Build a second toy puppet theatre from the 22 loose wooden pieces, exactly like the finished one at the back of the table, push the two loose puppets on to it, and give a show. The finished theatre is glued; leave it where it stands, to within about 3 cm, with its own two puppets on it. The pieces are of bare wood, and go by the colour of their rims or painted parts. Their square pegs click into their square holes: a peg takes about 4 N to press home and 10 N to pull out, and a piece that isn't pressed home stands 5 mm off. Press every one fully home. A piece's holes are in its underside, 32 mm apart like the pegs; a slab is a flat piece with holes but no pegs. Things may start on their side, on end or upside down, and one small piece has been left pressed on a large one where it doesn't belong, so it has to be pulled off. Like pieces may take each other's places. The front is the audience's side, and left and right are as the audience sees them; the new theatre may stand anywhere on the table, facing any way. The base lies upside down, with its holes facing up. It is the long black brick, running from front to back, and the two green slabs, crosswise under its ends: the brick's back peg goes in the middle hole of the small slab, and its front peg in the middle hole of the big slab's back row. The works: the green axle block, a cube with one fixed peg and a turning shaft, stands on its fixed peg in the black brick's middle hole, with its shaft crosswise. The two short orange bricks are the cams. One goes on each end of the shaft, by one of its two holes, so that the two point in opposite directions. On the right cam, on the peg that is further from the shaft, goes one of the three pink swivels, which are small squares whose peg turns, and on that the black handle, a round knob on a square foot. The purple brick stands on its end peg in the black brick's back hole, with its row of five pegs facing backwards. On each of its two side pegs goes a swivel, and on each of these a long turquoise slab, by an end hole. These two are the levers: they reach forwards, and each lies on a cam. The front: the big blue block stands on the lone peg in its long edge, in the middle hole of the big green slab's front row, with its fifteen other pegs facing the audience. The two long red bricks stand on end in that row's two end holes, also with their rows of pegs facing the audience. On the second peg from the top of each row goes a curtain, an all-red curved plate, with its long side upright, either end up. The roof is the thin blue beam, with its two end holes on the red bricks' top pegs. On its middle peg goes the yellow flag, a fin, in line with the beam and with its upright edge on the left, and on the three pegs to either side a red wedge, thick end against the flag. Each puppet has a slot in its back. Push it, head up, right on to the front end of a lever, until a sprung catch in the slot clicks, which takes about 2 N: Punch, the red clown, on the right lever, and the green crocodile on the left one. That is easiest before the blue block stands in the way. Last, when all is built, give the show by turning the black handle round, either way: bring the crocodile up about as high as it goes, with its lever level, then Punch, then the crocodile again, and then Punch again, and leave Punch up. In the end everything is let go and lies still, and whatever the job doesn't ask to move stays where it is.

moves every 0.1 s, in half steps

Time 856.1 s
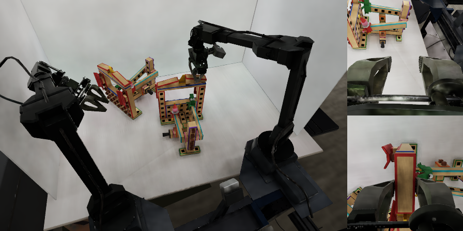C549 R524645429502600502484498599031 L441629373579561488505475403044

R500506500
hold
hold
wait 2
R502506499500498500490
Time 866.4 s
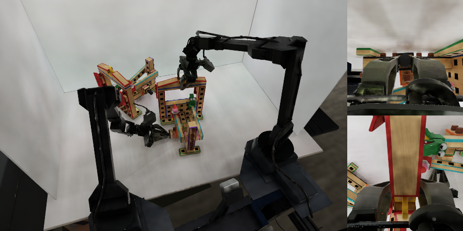C549 R508654426476597498483498599031 L491699391585550515483498599017

L501496480
L503490473
L505484466
L504478468
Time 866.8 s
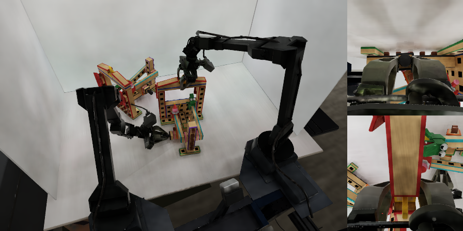C549 R508654426476597498483498599031 L492697387585550517482498598017

L504472470
L503468476
L501474483
L502480490
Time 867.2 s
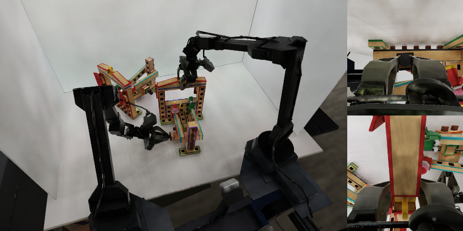C549 R508654426476597498483498599031 L492694384585551516483498598017

L500492494
L499500498
L498514507
L498526513
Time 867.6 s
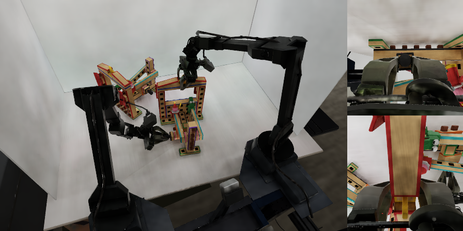C549 R508654426476597498483498599031 L492693384585551516483497598017

L495530522
L494528529497500497490
L492522533
L491514539
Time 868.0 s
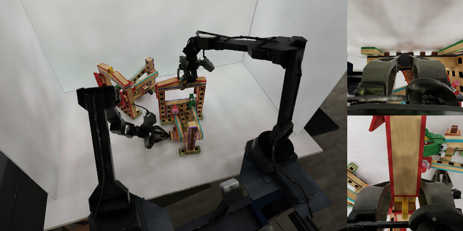C549 R508654426476597498483498599031 L492698389585550515484498599017

L490502540
L490496540
L491486539
L490478538
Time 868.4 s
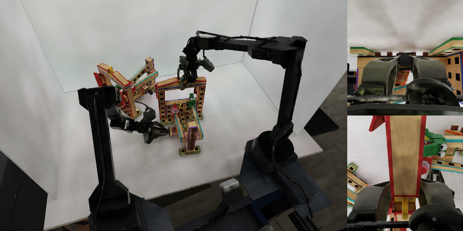C549 R508654426476597498483498599031 L491698395585550515483499599017

L492470531
L494464526
L494454521
L496450514
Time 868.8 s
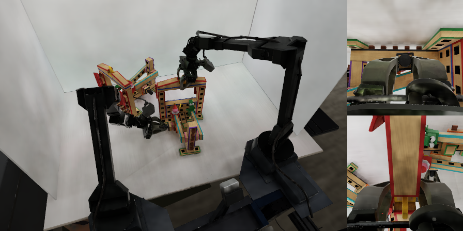C549 R508654426476597498483498599031 L490693399585550515482500598017

L497452503
L499452496
L501454483
L502460475503500500490
